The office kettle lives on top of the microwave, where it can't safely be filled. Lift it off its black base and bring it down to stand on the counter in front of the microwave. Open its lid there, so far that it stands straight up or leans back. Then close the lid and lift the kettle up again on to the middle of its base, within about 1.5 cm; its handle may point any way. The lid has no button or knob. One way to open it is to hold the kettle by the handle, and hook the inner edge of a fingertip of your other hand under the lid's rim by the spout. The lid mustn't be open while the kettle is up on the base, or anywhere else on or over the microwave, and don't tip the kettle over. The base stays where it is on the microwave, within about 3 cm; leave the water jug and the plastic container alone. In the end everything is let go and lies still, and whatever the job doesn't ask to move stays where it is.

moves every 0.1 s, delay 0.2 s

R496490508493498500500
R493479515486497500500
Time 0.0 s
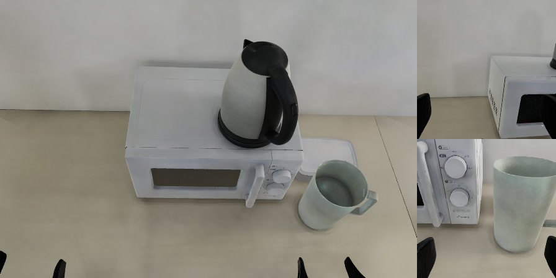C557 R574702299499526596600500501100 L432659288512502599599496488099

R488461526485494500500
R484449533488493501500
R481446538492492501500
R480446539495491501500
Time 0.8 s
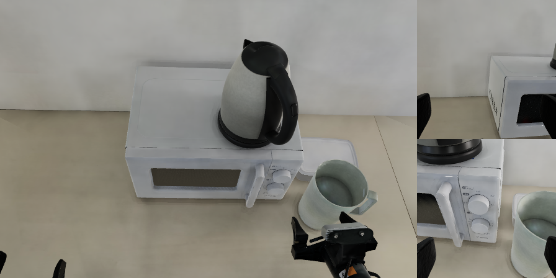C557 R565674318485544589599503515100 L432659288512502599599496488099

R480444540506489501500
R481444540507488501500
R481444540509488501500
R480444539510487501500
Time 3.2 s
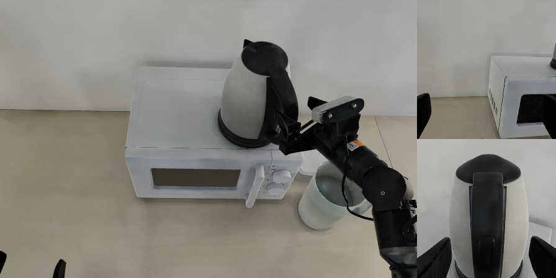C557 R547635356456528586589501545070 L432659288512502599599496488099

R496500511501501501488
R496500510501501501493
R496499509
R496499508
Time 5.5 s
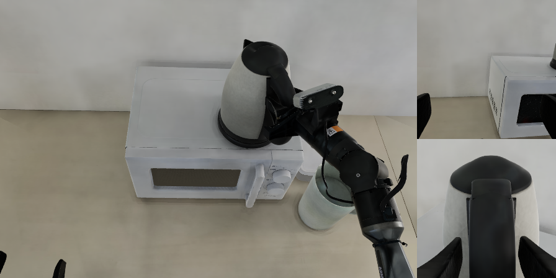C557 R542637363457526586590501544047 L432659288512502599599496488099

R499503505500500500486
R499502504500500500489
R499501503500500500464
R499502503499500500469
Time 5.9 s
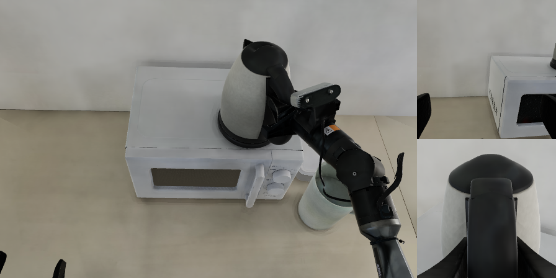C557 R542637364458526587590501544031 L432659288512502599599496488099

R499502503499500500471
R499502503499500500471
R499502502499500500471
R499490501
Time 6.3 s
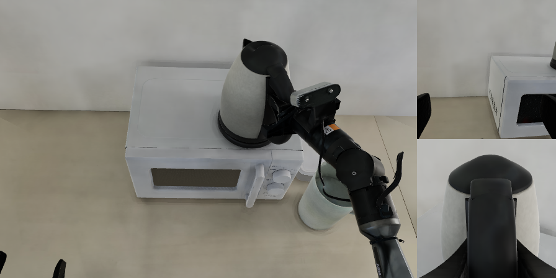C557 R541637365458526587590501544030 L432659288512502599599496488099

R499478501
R500468499
R501459497
R501464495503500502490
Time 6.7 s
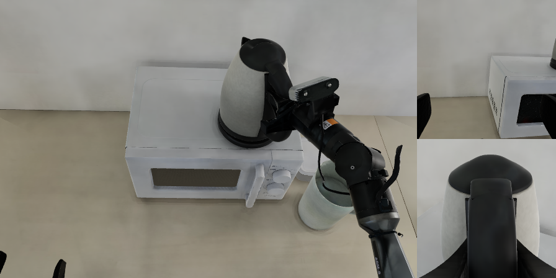C557 R541636367458530585590501544030 L432659288512502599599496488099

R502468493505501502490
R503470493507502503490
R503471493508502503490
R504471494508502503490
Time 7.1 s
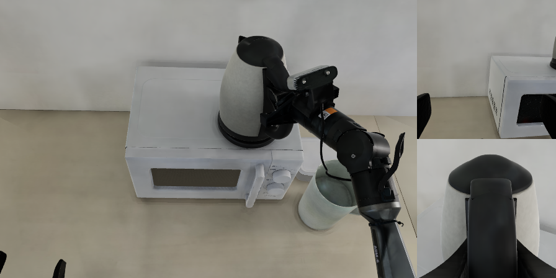C557 R540634367457535583589502545030 L432659288512502599599496488099

R504471494508502503490
R503473494508501503490
R503475494507501502490
R503477495507501502490
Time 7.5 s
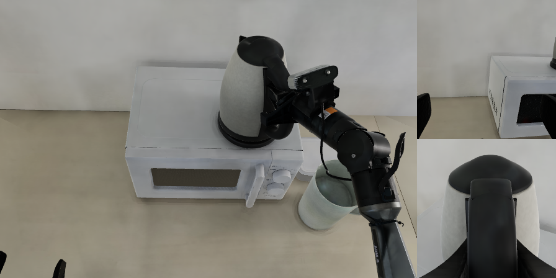C557 R540634367457535583589502545030 L432659288512502599599496488099

R502482497506501502490
R502489499504501502490
R502496501
R501501502
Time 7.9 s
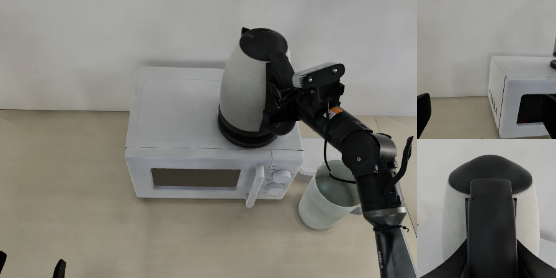C557 R541628365457529586590501545030 L432659288512502599599496488099

R501503502
R500503501
R500502501
R500502501
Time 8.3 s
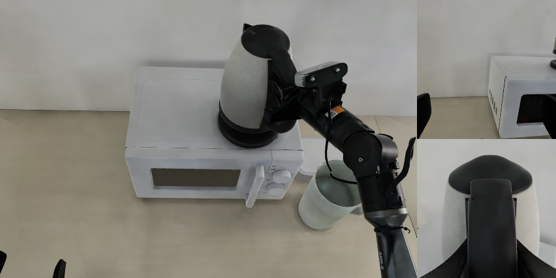C557 R541627365457528586590501544030 L432659288512502599599496488099

R500502501
R500502501
R500502501
R500502501
R500502501
R491501489499497500490
R482501476499494500490
R480500474499494500490
R475496467500492500490
R472494463501491500490
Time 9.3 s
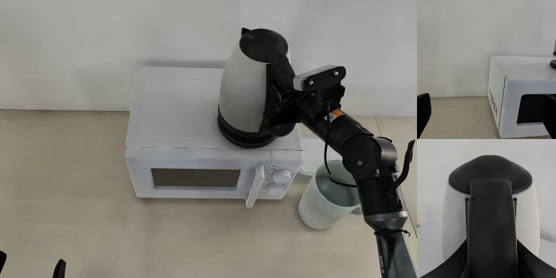C557 R538629362455529584588501547030 L432659288512502599599496488099

R471496459500491500490
R478498470500493500490
R479499470499493500490
R478500468499493499490
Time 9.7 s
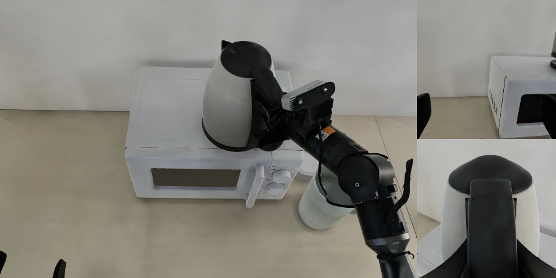C557 R529626351447528580584501555030 L432659288512502599599496488099

R475500464499492499490
R480500471499494499490
R480500471499493499490
R479501468500493499490
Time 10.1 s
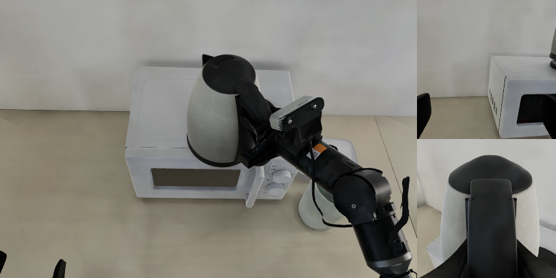C557 R522626341441527576579502561030 L432659288512502599599496488099

R476502464500492498490
R482501473499494499490
R482499473500494500490
R481499471500494500490
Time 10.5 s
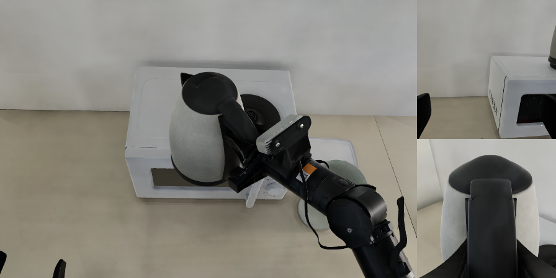C557 R515626331435528570573501568030 L432659288512502599599496488099

R477500466501493499490
R483500475500495499490
R484506476501495500490
R483512475501494500490
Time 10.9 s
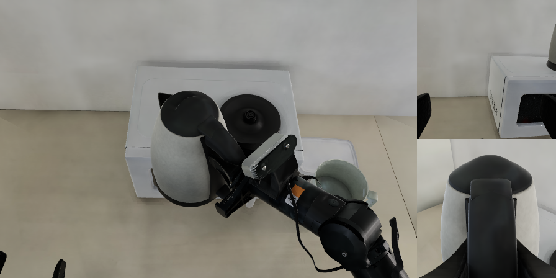C557 R508626320429529564567503574030 L432659288512502599599496488099

R480517471502493499490
R484527477501495499490
R489533485
R494538491
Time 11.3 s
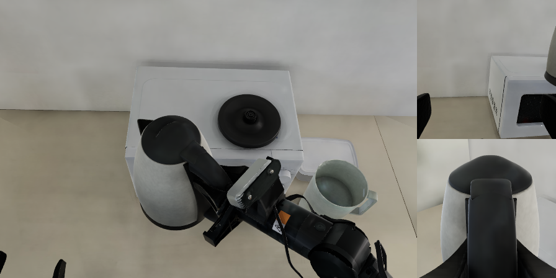C557 R502632311424530558562503579030 L432659288512502599599496488099

R497525497503501500490
R499524499504501500490 L505504504496503500500
R500526500504500501490 L511508508491506500500
R500531500505500502490 L515511511488508500500
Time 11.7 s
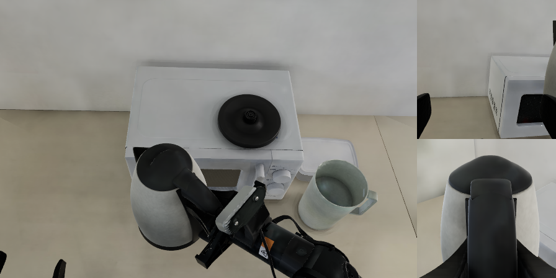C557 R501645309425532558562503578030 L432659288512502599599496488099

R499523500504500501490 L513507508491507500500
R499525500504500500490 L514506508491507500500
R499528499504499501490 L515506509489507500500
R499533499504499501490 L517508511487508500500
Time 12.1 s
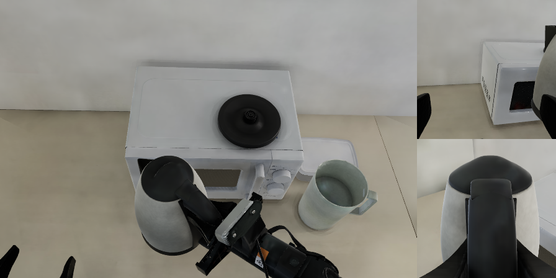C557 R502656309426532559563503578030 L436663292519514597598495482099

R498523499504499501490 L514505507490507499500
R498524499503499500490 L514505508490507499500
R497528500504499500490 L515506509489507499500
R497535500504499500490 L516508511487507500500
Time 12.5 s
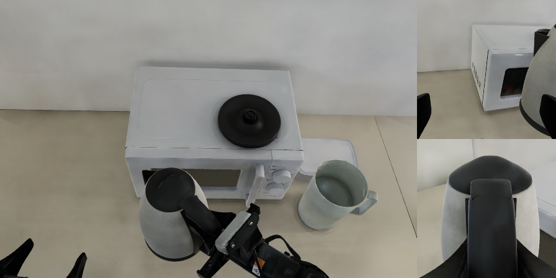C557 R502667309426531559563503578030 L441666294526526593596493475099

R497528500503499499490 L511505508490505501500
R497530500502500499490 L513506509490505501500
R496533500503501500490 L515508511488506500500
R496534500503502501490 L517509512487506500500
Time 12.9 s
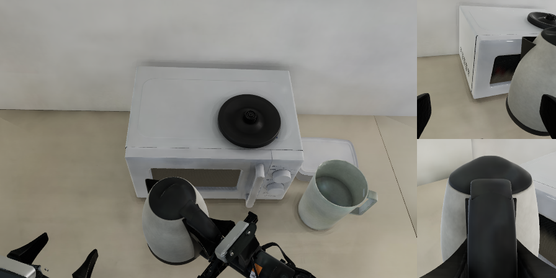C557 R503678309426531560564502577030 L445669297532537587595490469099

R497538500503506500490 L519510513485507500500
R498540500503509499490 L522510514484509499500
R498534500503509499490 L521509512486508499500
R500534501503510499490 L524509515484509498500
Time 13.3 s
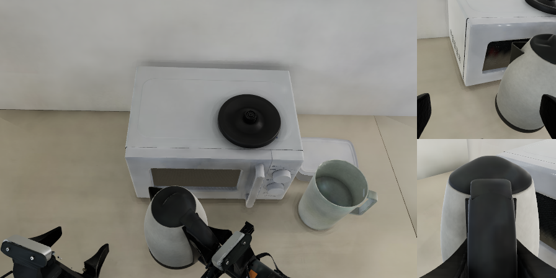C557 R503692308431530566570503572030 L451674302538553576592485464099

R499534500503509499490 L528510518482510498500
R497530498504505499490 L534510522480513497500
R497525497503502499490 L537510523480514497500
R497515496 L528506516486510497500
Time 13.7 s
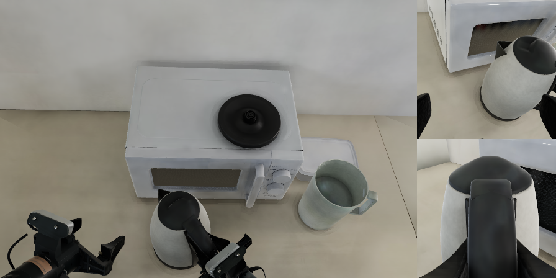C557 R504703310440529574578500563030 L459678309546566559588476459099

R495512495501497500490 L528503516488510496493
R495513494501496500490 L531503519488511495493
R495514493501495499490 L530501518489510495500
R495512492501495498490 L533502519489511494500
